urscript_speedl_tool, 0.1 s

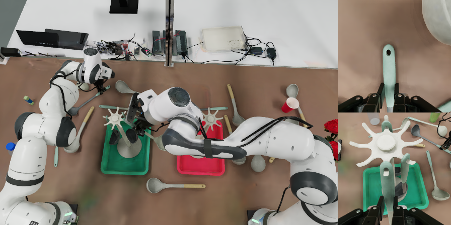R -128 901 351, -48 87 7, 15 0 99, 19. L -425 1253 722, -10 99 -10, 68 0 -74, 19. Camera 1267, 1 91 42, 100 -2 0

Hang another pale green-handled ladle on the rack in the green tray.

speedl(in_tool([0.004, -0.002, 0.003, 0.00, 0.00, 0.00]), a=5) # right
rq_move(255) # right
speedl(in_tool([0.000, 0.000, 0.000, 0.00, 0.00, 0.00]), a=5) # left
rq_move(255) # left
